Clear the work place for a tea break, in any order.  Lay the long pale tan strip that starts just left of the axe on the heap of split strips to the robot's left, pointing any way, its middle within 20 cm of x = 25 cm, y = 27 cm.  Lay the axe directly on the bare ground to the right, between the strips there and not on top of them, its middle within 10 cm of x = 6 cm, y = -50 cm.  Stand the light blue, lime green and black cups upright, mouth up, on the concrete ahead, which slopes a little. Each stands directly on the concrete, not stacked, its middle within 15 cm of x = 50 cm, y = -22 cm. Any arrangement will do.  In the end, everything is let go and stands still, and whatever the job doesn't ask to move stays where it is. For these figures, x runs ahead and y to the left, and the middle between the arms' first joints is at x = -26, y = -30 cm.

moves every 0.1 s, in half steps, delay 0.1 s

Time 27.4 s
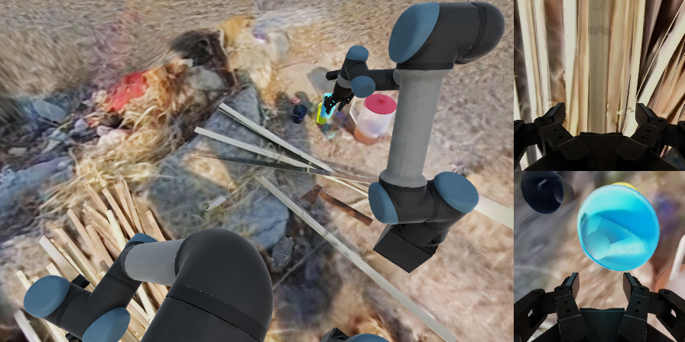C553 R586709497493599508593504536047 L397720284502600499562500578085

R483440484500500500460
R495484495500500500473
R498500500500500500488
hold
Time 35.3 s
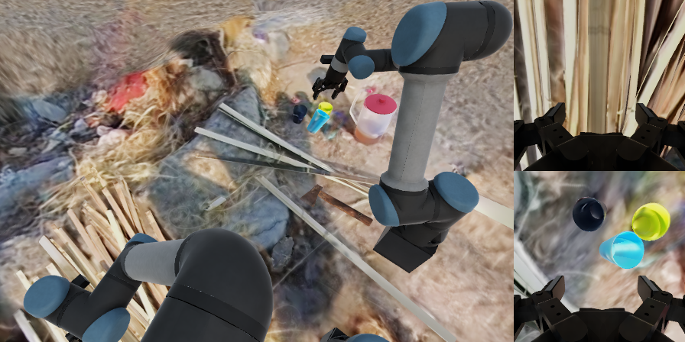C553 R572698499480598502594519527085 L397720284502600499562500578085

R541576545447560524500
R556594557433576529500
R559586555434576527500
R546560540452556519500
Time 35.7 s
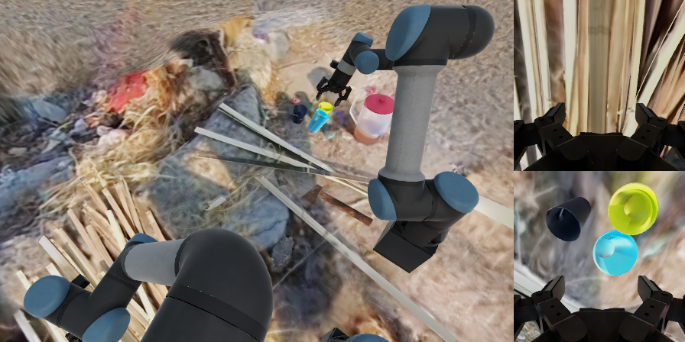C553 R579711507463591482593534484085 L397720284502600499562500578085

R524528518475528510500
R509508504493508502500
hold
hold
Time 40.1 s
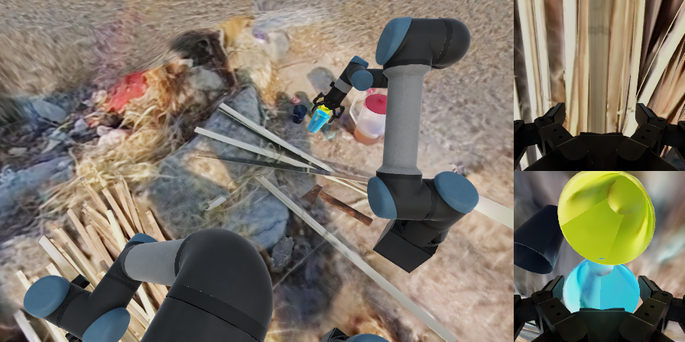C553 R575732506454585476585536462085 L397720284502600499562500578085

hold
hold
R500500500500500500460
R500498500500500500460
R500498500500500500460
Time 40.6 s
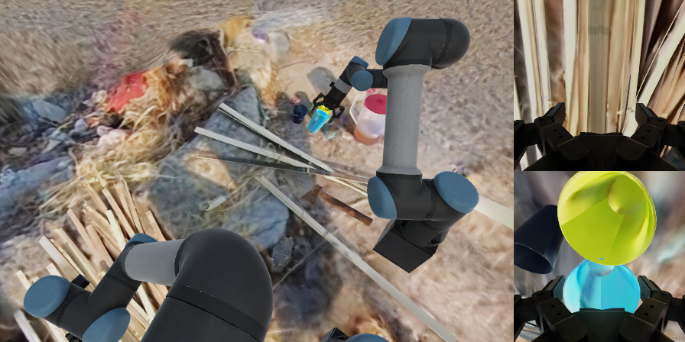C553 R575732506454585475585536462077 L397720284502600499562500578085

R500500500500500500460
R500498500500500500460
R500498500500500500460
R500498500500500500460
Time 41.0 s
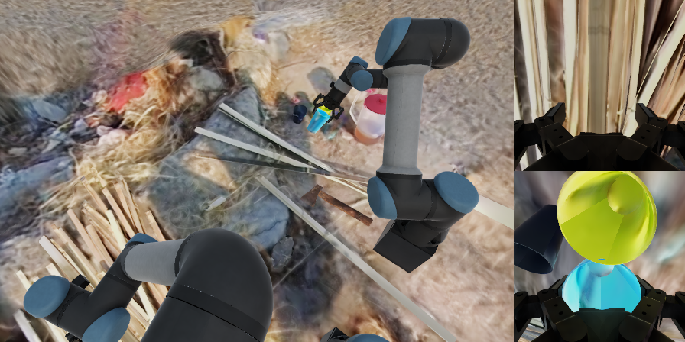C553 R575732506454585475585536462068 L397720284502600499562500578085

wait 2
R488460497
R463380481
R442308459
R447320454
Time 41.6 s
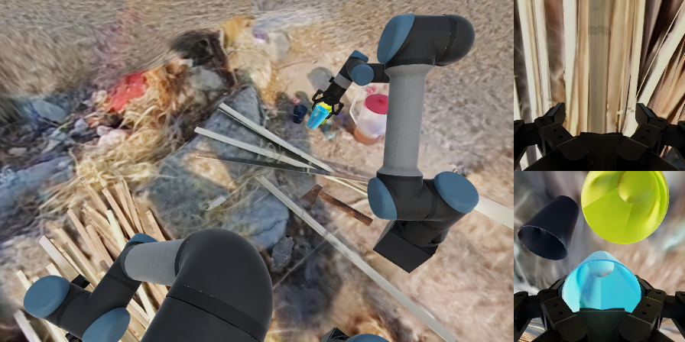C553 R571720504454585475585535462068 L397720284502600499562500578085

R472402473
R492472492
hold
hold
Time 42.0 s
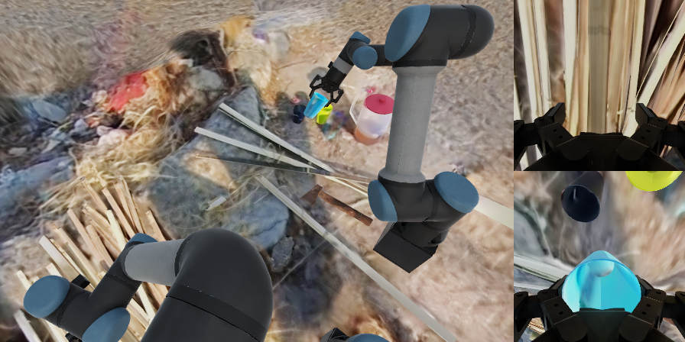C553 R566703499454585475585536462068 L397720284502600499562500578085

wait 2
R490500498500498498490
R460502495503490495490
R415506488506480491490
R367512478509470488490
R326516462512464484490
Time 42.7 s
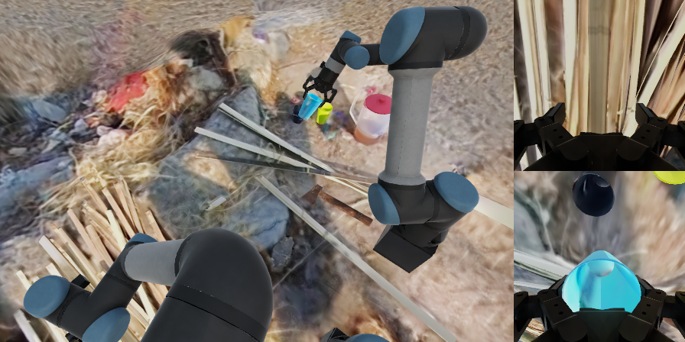C553 R556703498459587474589533470068 L397720284502600499562500578085

R289518443516458483490
R261518418519452482490
R240518390523448483490
R228518356527446484490
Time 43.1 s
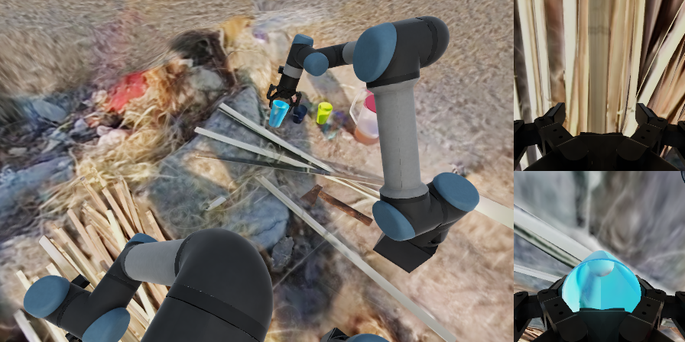C553 R517705486476594475597525499068 L397720284502600499562500578085

R326514401519466490490
R329512381518466492490
R313510346522464493490
R334510361518468494490
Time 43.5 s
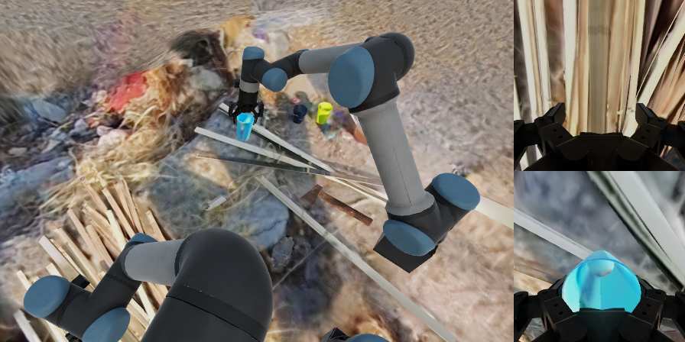C553 R480706464487598483595517526068 L397720284502600499562500578085

R351508351519470496490
R349508326519466498490
R367508345518470500490
R390508350514474501490
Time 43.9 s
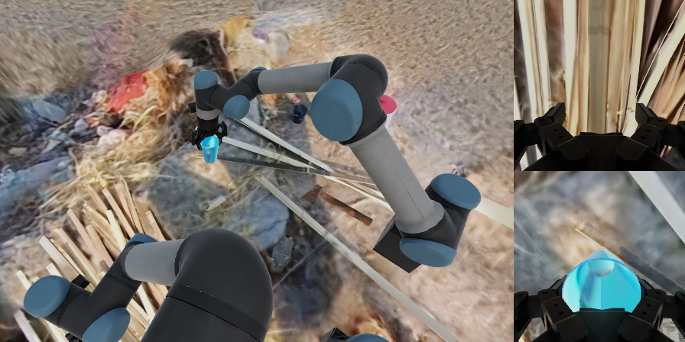C553 R449706433492599494587510548068 L397720284502600499562500578085

R398504342516476502490
R379502300518470502490
R418504346516478502490
R451506404510486502490
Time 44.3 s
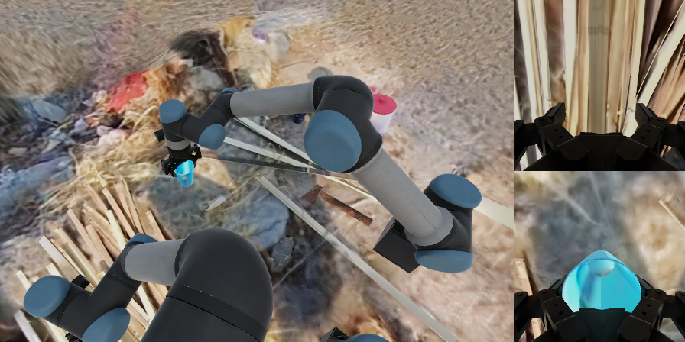C553 R431706403491600502578506563068 L397720284502600499562500578085

R479506458504494501490
R494506490
R500508500
R500508502
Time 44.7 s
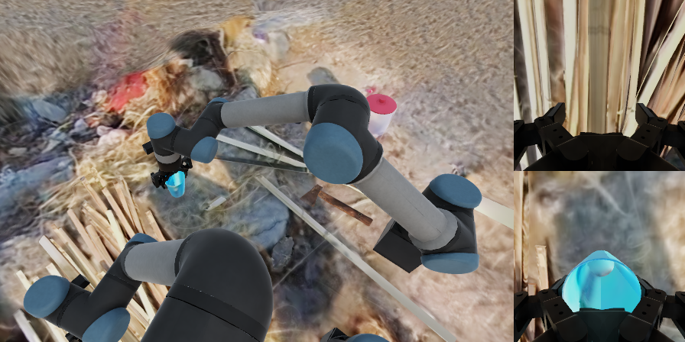C553 R426706394489599505575505566068 L397720284502600499562500578085

R500508502
R500506502
R502504500
hold
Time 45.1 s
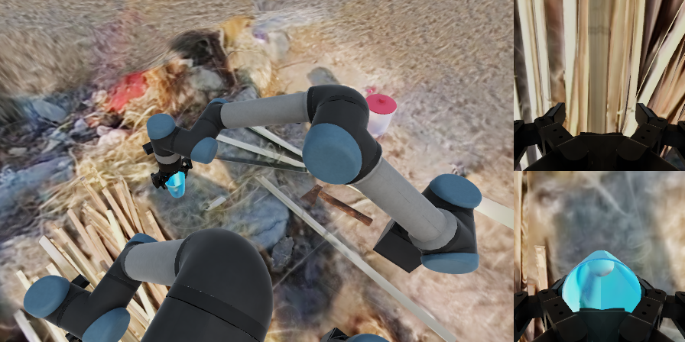C553 R426706394490599505575505566068 L397720284502600499562500578085

hold
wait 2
R497522497
R492562490502500500490
R491578487
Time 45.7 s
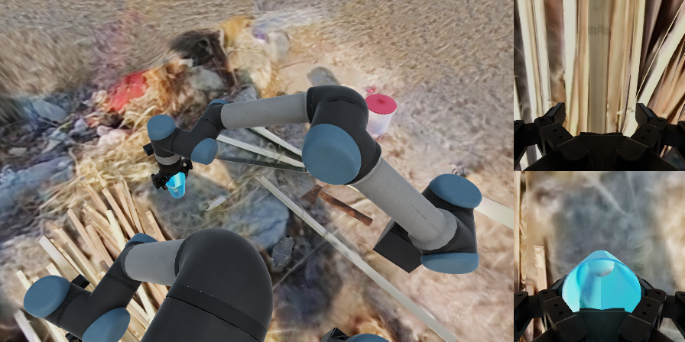C553 R426709394490599505575505566068 L397720284502600499562500578085

R494552490
R497516495
hold
hold
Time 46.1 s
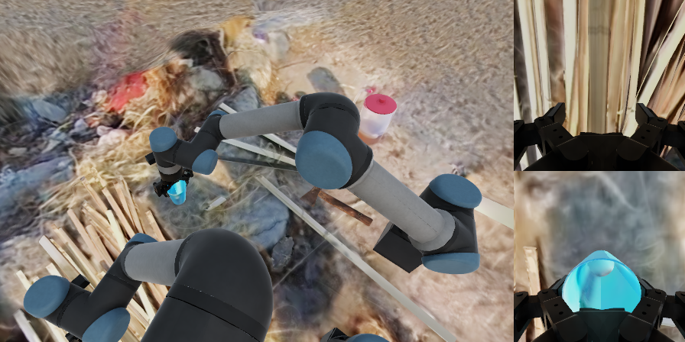C553 R425717393490599506575504566068 L397720284502600499562500578085

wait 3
R500500498502500500517
R500500500502500500517
R500500500500500500517
R500496500500500500513
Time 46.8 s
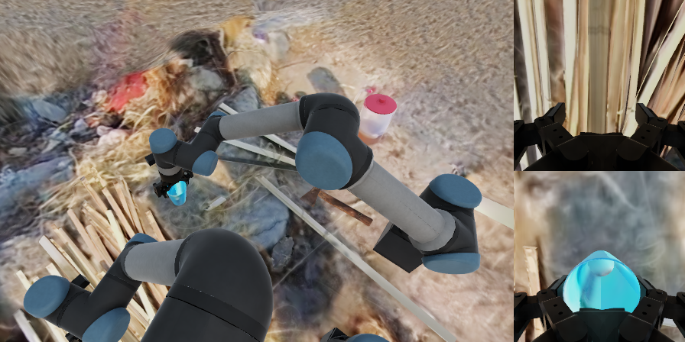C553 R425717393490599506575504566078 L397720284502600499562500578085

R502486500
R504476501
R502474500
R502470499
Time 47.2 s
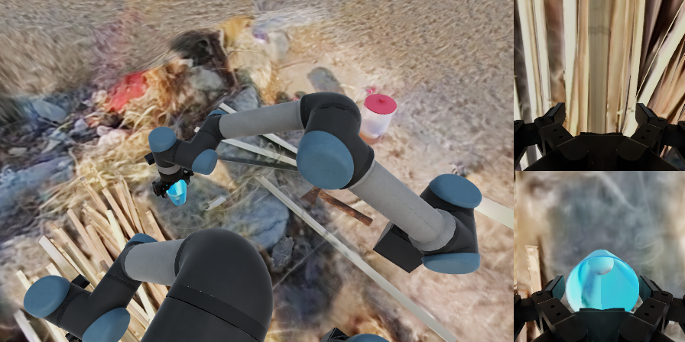C553 R425716393490599506575503566085 L397720284502600499562500578085

R502466499
R500466498
R500466498
R502464499
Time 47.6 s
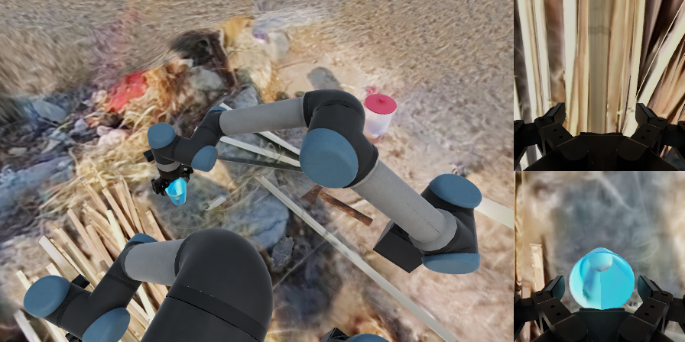C553 R426712392490599506575503566085 L397720284502600499562500578085

R502464499
R500466498
R500464498
R500466498
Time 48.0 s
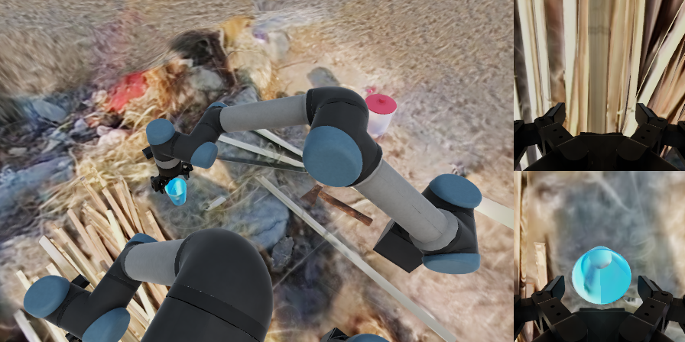C553 R426707392490599506575503566085 L397720284502600499562500578085

R500476500
R498486500
R498488500
R498488500
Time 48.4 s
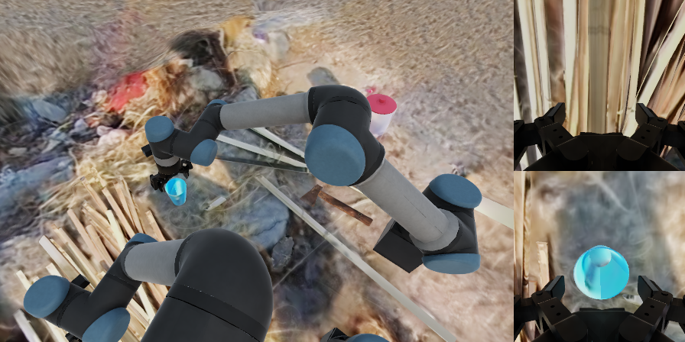C553 R426705392490599506575503566085 L397720284502600499562500578085

R500492500
R500494500
hold
hold
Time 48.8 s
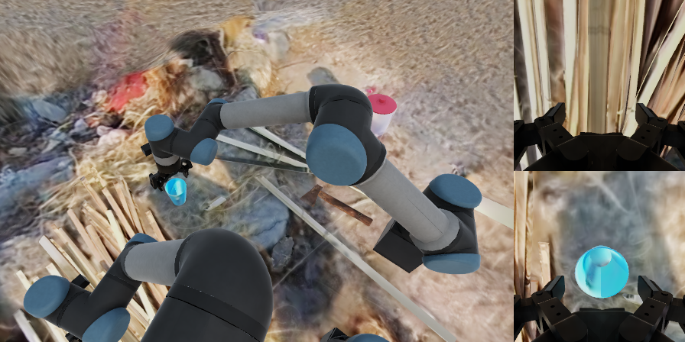C553 R426704392490599506575504566085 L397720284502600499562500578085

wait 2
R505502515500502500500
R520504562498506500500
R547508629499510498500
R580512696499516498500
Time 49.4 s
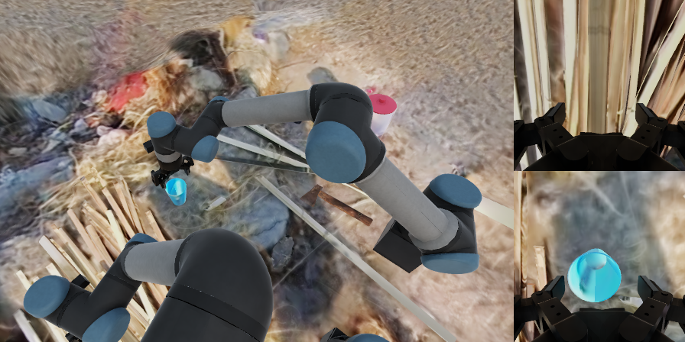C553 R428704398490599506576504565085 L397720284502600499562500578085

R618518746499520496500
R656522782497524497500
R613514688497516497500
R639514694497518497500
